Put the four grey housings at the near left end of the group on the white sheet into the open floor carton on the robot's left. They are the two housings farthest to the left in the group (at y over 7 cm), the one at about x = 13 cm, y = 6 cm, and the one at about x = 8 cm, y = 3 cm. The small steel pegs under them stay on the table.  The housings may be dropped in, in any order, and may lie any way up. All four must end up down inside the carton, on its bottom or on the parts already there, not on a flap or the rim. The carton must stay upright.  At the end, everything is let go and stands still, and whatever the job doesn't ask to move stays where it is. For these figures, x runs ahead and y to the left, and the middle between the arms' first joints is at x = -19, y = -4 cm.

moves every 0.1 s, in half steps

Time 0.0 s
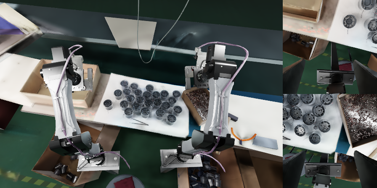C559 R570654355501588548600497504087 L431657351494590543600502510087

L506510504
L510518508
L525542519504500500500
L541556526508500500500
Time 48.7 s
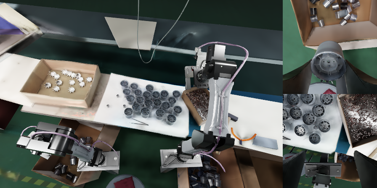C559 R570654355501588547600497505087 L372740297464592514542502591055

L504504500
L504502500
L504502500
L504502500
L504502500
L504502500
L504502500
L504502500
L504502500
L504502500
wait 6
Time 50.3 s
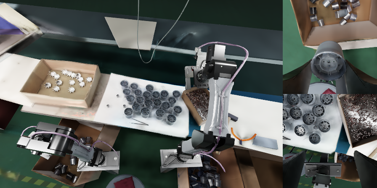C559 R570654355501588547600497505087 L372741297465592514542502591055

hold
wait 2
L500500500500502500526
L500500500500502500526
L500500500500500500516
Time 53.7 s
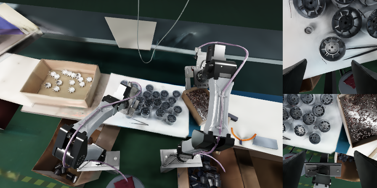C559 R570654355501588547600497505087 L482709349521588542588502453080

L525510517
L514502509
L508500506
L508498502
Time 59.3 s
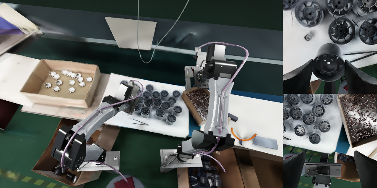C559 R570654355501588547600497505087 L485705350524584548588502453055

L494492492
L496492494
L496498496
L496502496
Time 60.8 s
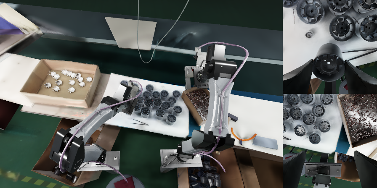C559 R570654355501588547600497505087 L483704349523584548588503453055

L450476496500494498500
L428466495500492496500
L394466493502484496500
L373472490502480496500
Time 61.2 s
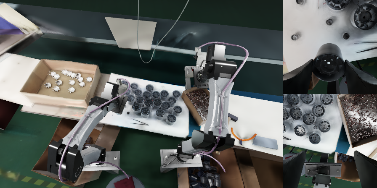C559 R570654355501588547600497505087 L466699348517585550593503464055

L359486484500474496500
L355496478498472494500
L359510470496468494500
L360516462498466494500
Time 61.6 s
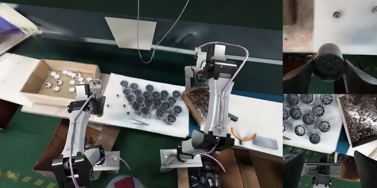C559 R570654355501588547600497505087 L441699344506586551599501487055

L368526452498460494500
L369534446498456494500
L375544438496452492500
L377550433496448494500
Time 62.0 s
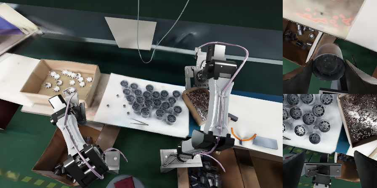C559 R570654355501588547600497505087 L414705331489588547597499525055

L381562427496446492500
L384568421496444492500
L388572417496444492500
L390574417496444492500
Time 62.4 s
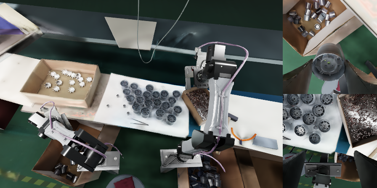C559 R570654355501588547600497505087 L392716316475589537581499558055

L390574415496444492500
L388576411494442492500
L386576409494442492500
L378568411494444494500
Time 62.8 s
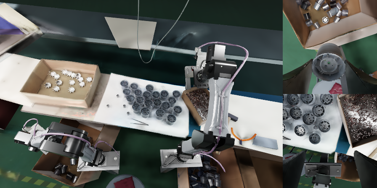C559 R570654355501588547600497505087 L375730301469592524559498581055

L374552420496448500500
L377544427496452502500
L397538441496458502500
L412532450496462502500
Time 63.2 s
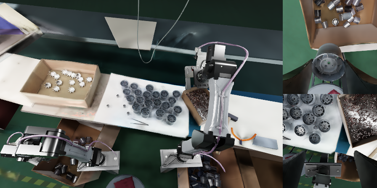C559 R570654355501588547600497505087 L359739289466593513538501592055

L434522467498472502500
L447514476498478504500
L462506490500486504500
L468502495500490504500
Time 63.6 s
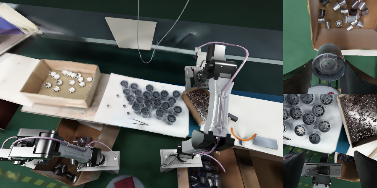C559 R570654355501588547600497505087 L355741285465593509530502596055

L472500499502494504500
L474500499502494504500
L474500499502494504500
L476500501
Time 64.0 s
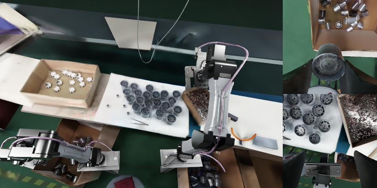C559 R570654355501588547600497505087 L353741285464593508528502596055

L482500501
L490500500
L494500500
hold
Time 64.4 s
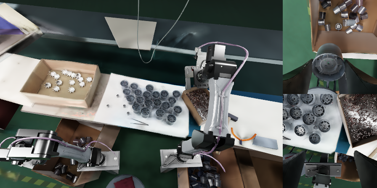C559 R570654355501588547600497505087 L352741285463593508526502596055

hold
hold
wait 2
L500500500498502500532
L500500500498502500532
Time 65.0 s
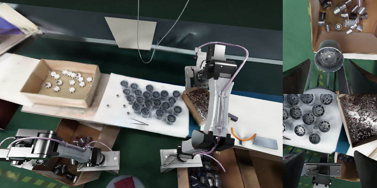C559 R570654355501588547600497505087 L352741285463593508526502596077

L500500500500500500519
hold
hold
hold
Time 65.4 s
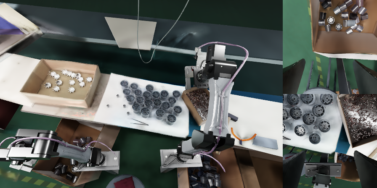C559 R570654355501588547600497505087 L351741285463593508526502596086

L506490504
L512478505500500504500
L529444515502498510500
L547412522503496514500
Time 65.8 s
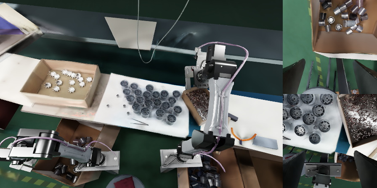C559 R570654355501588547600497505087 L353738285461592508525502597086

L561382529505494518500
L568374539505494520500
L568394537505494518500
L561416529505492516500
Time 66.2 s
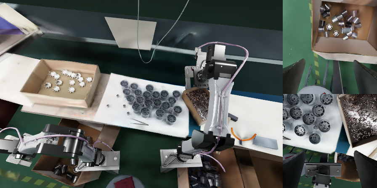C559 R570654355501588547600497505087 L360716290449585509523503597086

L551452520504492508500
L545476514502494504500
L534496508
L532506507
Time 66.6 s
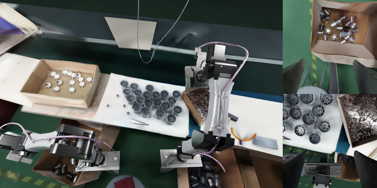C559 R570654355501588547600497505087 L363710292444582509519503598086

L526510505
L526510505
L526510505
L526510505
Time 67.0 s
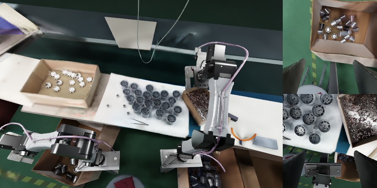C559 R570654355501588547600497505087 L364711292445583509519503598086

L518506505
L510502504
L504502500
L504502500
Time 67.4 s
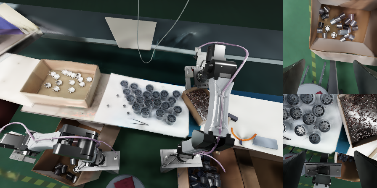C559 R570654355501588547600497505087 L366711292445583509520503598086

hold
hold
hold
hold
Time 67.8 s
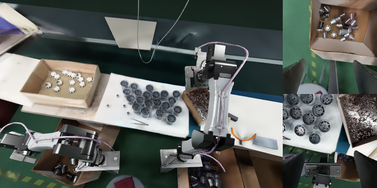C559 R570654355501588547600497505087 L366711292445583509519503598087

hold
hold
hold
hold
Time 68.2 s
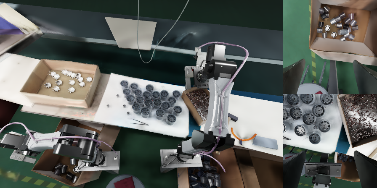C559 R570654355501588547600497505087 L366711292445583509519503598087

hold
hold
hold
hold
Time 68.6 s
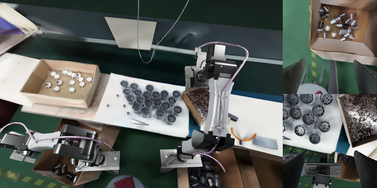C559 R570654355501588547600497505087 L366711292445583509519503598087

done
